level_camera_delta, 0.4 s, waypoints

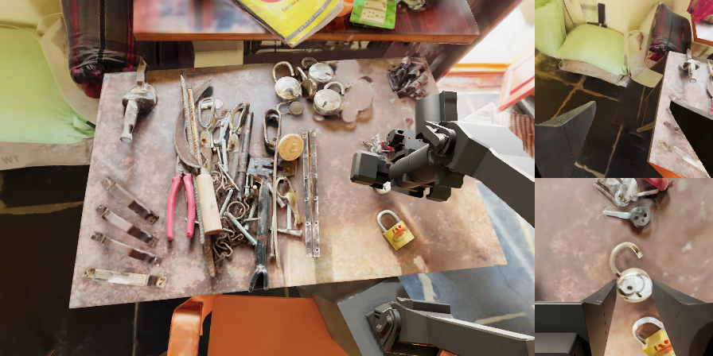R 260 538 181, -5 99 12, 98 7 -20, 34. L -477 288 -26, -32 64 70, 91 0 42, 86. Camera 564, 1 94 34, 100 -1 0

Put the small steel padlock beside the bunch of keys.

R500507500500500500466 L500500500500500500500
